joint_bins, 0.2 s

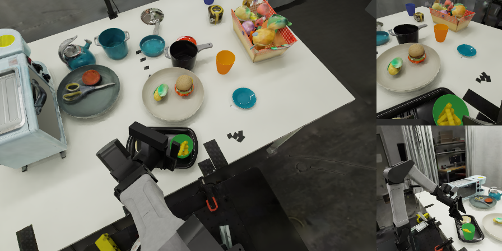R joints 14 98 47 -4 58 47, 365 -38 139, 51 -75 -43, -81 -58 5, 74. Camera 149 0 758, 36 -18 -91, -46 -89 0

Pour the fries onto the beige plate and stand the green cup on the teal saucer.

143 153 143 78 139 192 255
